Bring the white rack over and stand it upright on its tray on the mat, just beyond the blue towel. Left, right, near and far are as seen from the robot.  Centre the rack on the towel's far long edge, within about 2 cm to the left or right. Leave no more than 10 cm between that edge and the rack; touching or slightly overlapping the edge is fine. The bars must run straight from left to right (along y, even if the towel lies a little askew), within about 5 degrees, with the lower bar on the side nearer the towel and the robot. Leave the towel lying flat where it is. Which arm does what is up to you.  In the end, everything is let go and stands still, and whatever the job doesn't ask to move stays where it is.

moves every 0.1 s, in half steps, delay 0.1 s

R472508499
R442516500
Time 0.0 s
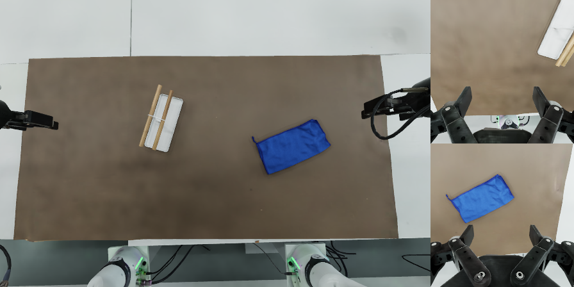C585 R603629278504600495600496494089e602582165 L378640274505600496600495502089e393582158

R436516500
R418522500503502503500
R411524502503504505500
R404526501505506507500
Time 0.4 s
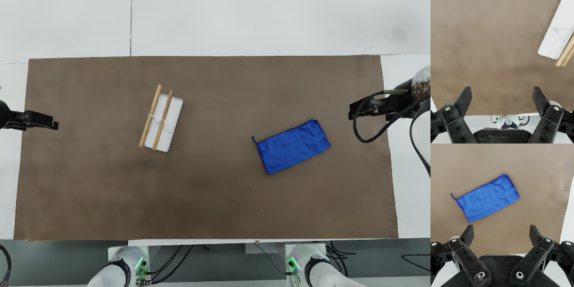C585 R593632279504600495600496495089e601582165 L378640274505600496600495502089e393582158

R423520496503506508500
R420520497505506510500
R416520496505508512500
R405522493507508514500
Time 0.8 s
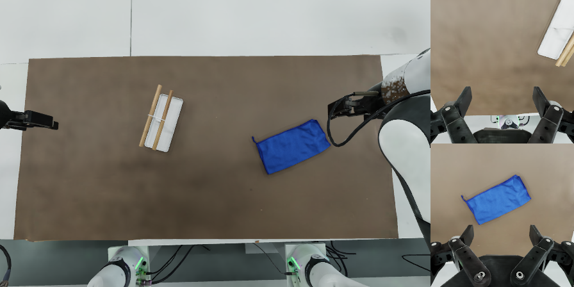C585 R582635279501600496600499494089e599582165 L378640274505600496600495502089e393582158

R420518491505508510500
R417518488505508510500
R413516487505508512500
R403518486507508514500
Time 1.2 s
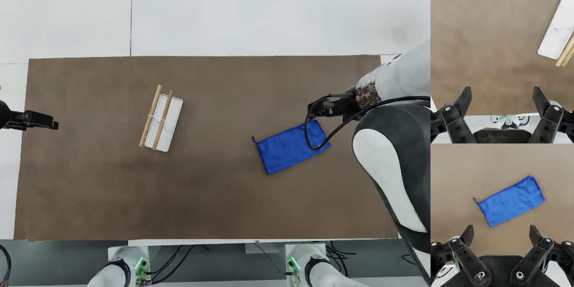C585 R569639280496600499600504491089e597582164 L378640274505600496600495502089e393582158

R423514485505506512500
R420514485505508512500
R415514484507508514500
R406516486507508514500
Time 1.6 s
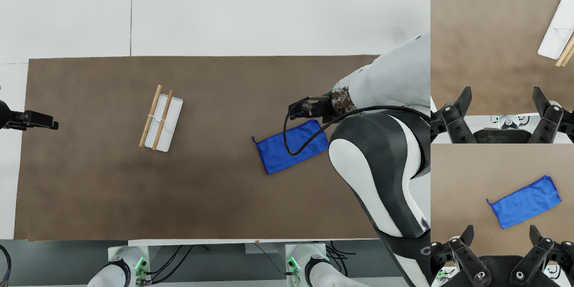C585 R559641280492600501599508490089e596582164 L378640274505600496600495502089e393582158

R424514484505508512500
R421514484505508512500
R417514486505508512500
R406516486507508514500
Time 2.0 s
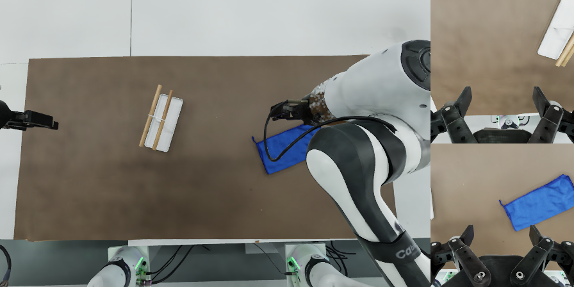C585 R547644280487599504598513488089e595582164 L378640274505600496600495502089e393582158

R423514485505508512500
R418516487505508512500
R416518490504508514500
R404520491505508515500
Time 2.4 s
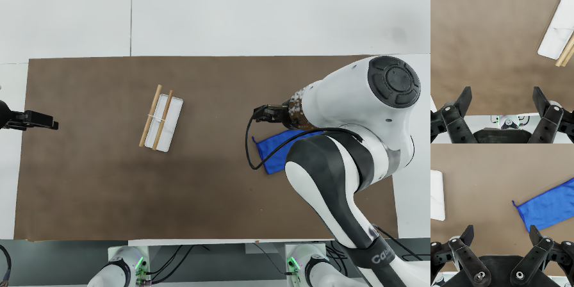C585 R536647279483598507597518486089e593582163 L378640274505600496600495502089e393582158

R422516492502508513500
R417518494502508513500
R413520496504508514500
R401522498505508515500
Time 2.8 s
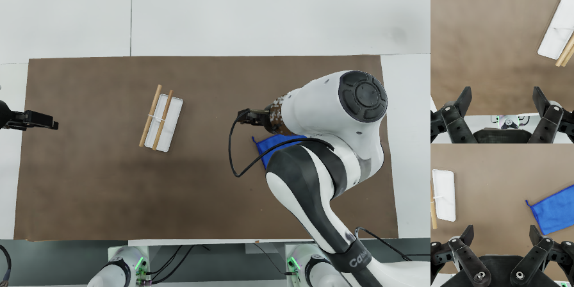C585 R525649278478597510596523484089e592582164 L378640274505600496600495502089e393582158

R418520497502506513500
R415520497502506513500
R413520499502508513500
R402522499502508515500
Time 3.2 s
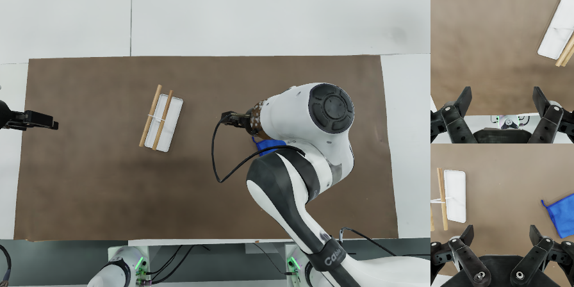C585 R513653278474596513595528483089e590583165 L378640274505600496600495502089e393582158

R418518497502508513500
R413520499502508513500
R412518500504508514500
R401520501505508515500
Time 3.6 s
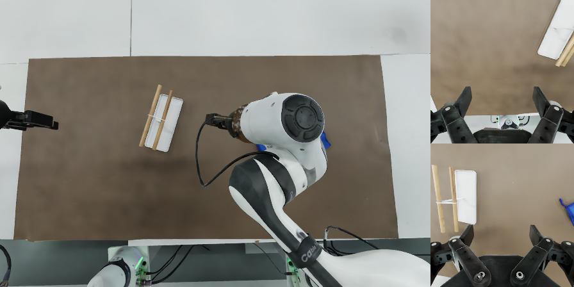C585 R502656278470594515593533482089e587584168 L378640274505600496600495502089e393582158

R418516500502506513500
R418518500502506513500
R412518503502508513500
R403518505504508514500
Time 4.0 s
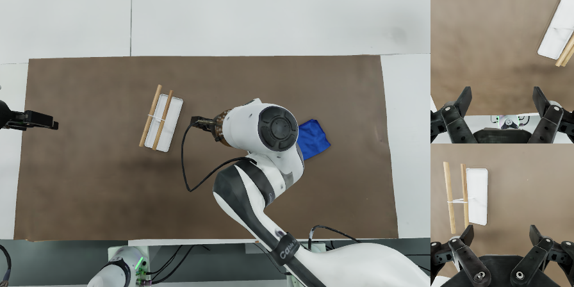C585 R491659277465592518591538480089e584586170 L378640274505600496600495502089e393582158

R417514504504506511500
R413516509504506511500
R412516513506506511500
R402520515506508511500
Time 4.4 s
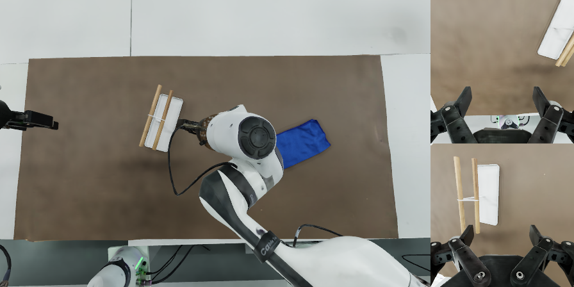C585 R479663276461590520588543479089e581588173 L378640274505600496600495502089e393582158

R417516512506506508500
R413520514505506510500
R410522517505506510500
R403526519506508511500
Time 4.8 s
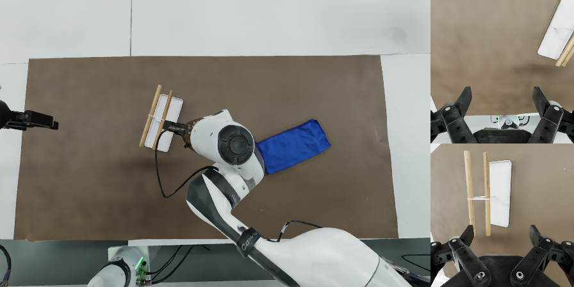C585 R468666276457587523585547478089e576592177 L378640274505600496600495502089e393582158

R420522518505506510500
R419530519506506508500
R424532523505504507500
R424532526505506507500
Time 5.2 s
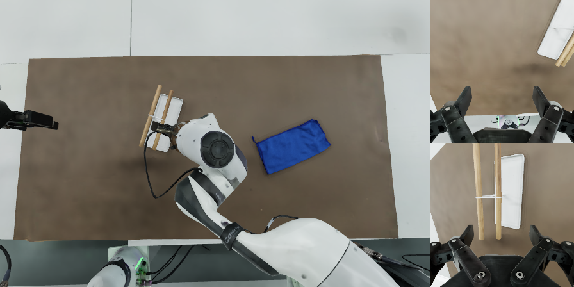C585 R457671277454585525583551478089e571596181 L378640274505600496600495502089e393582158

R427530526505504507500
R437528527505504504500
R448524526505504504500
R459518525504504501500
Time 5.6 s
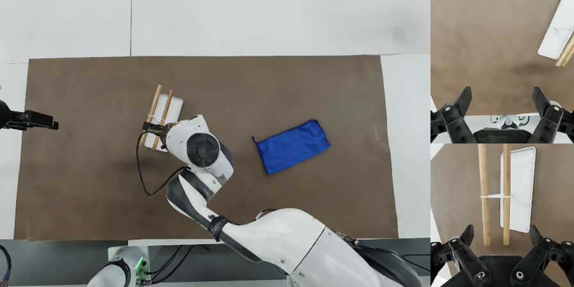C585 R449677278453584525582553477089e566602184 L378640274505600496600495502089e393582158

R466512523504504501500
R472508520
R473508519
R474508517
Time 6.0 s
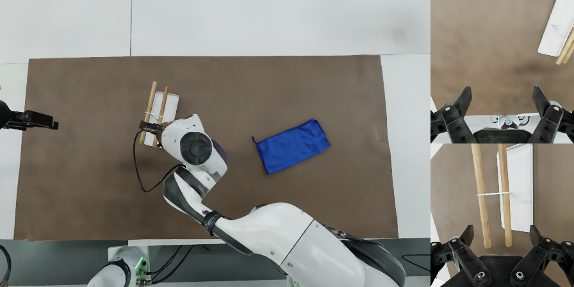C585 R446680279453584526582553477089e563605186 L378640274505600496600495502089e393582158

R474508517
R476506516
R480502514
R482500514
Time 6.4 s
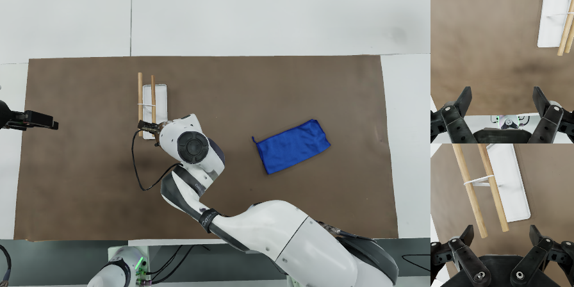C585 R445682280453584526582553477089e562607187 L378640274505600496600495502089e393582158

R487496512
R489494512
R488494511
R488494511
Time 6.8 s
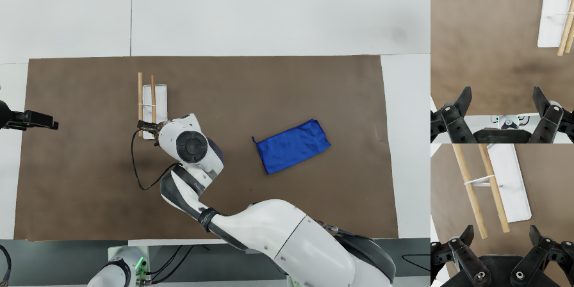C585 R444681281453584527582553477089e561607187 L378640274505600496600495502089e393582158

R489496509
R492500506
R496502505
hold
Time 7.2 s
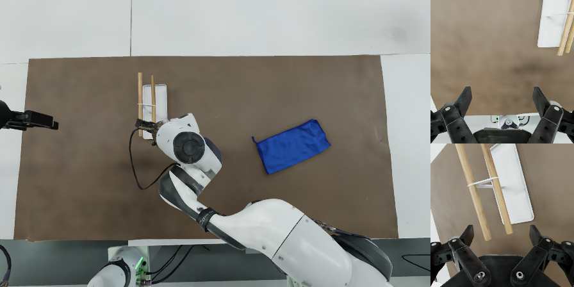C585 R443681281453584528581553477089e561608187 L378640274505600496600495502089e393582158

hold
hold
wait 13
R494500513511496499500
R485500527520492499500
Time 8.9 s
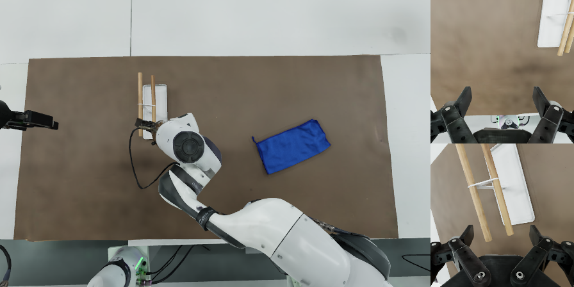C585 R443681282453583529581554478089e560609188 L378640274505600496600495502089e393582158

R486502525520492499500
R481510528523490499500
R478512531524488497500
R479512533525486496500
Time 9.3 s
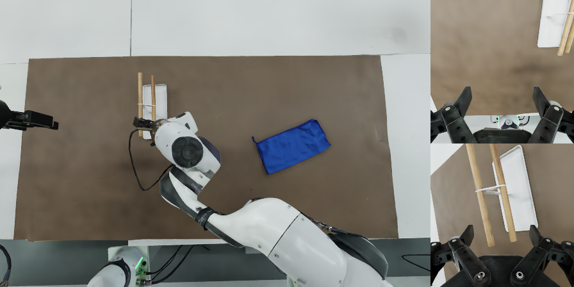C585 R441680286452580536582555486089e559610188 L378640274505600496600495502089e393582158

R479510533522488496500
R478506531520488496500
R478504531518490497500
R478504531515490498500
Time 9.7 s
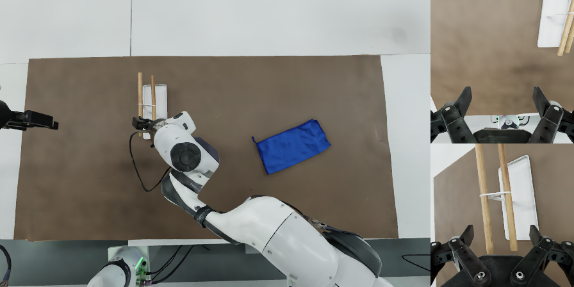C585 R439681289452577542584555496089e557612188 L378640274505600496600495502089e393582158

R479504530515490498500
R481504528515492498500
R485504524511494499500
R487504518507494498500
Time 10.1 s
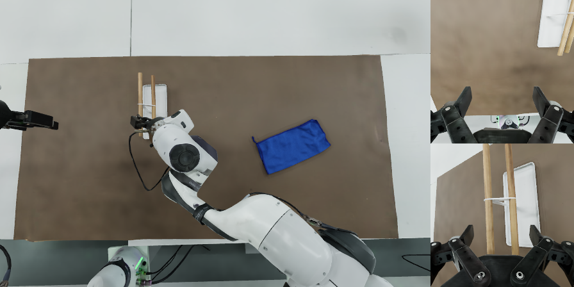C585 R438681291451575544584555500089e556613188 L378640274505600496600495502089e393582158

R490504515504496498500
R491502513504496498500
R492504512
R492504512
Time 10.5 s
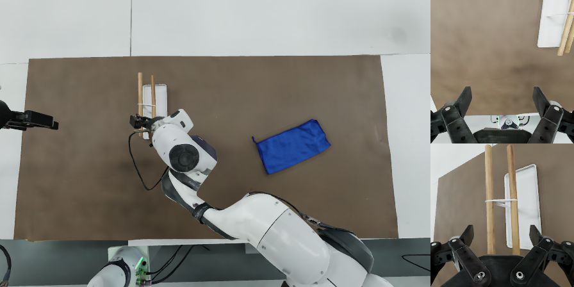C585 R437681291451575545584555501089e556614189 L378640274505600496600495502089e393582158

R494506510
R493504508
R496502505
hold
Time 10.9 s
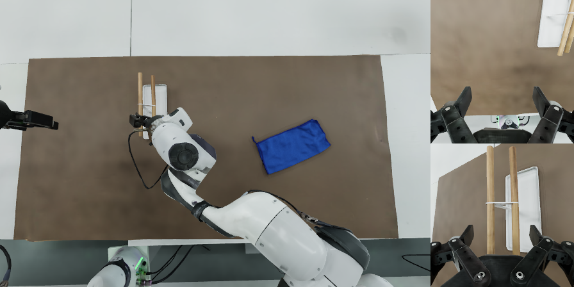C585 R437682293451574545584554503089e555616189 L378640274505600496600495502089e393582158

hold
R503498497
R504500495
R504500495
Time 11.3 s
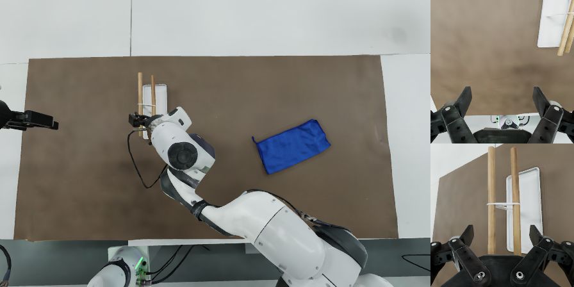C585 R436682293451574545584554503089e555616190 L378640274505600496600495502089e393582158

R504500495
R503500497
R503500497
R503498497
R503498497
R503498497
R503498497
R503498497
R503498497
R503498497
R503498497
R503500497
R503500497
R503502497
R503502497
R503502497
hold
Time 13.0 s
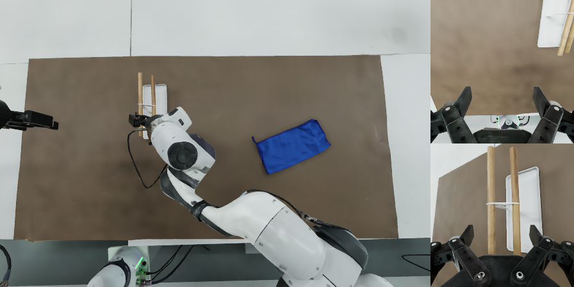C585 R436682293451575545584554503089e555616189 L378640274505600496600495502089e393582158

hold
hold
hold
hold
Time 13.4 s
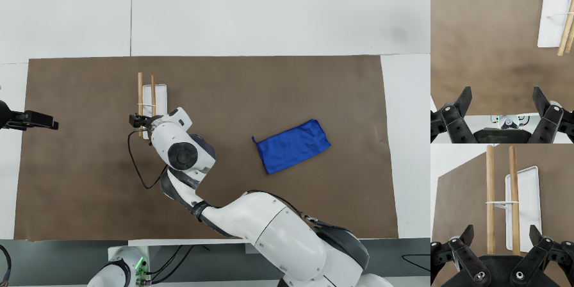C585 R437682292451575545584554503089e555616189 L378640274505600496600495502089e393582158

hold
R488516511
R477530520
R464548532
R452564543
R445562548
R444556549
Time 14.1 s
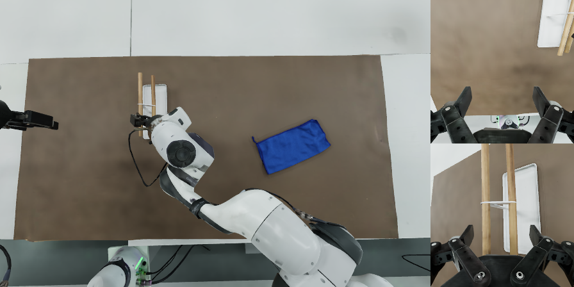C585 R434689295452576544585553502089e552622191 L378640274505600496600495502089e393582158

R453538541
R465520533
R475508526503500503488
R483502520503500503489
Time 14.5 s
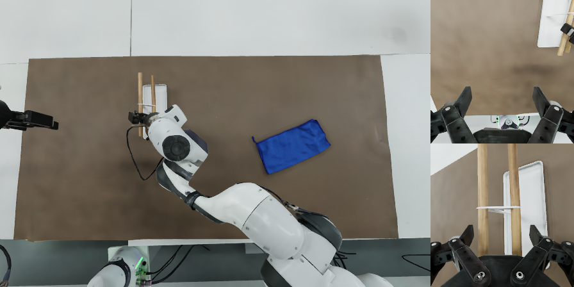C585 R431693298451575544585553502088e549629193 L378640274505600496600495502089e393582158

R484502515503500503489
R487504512
R487502512
R488494514
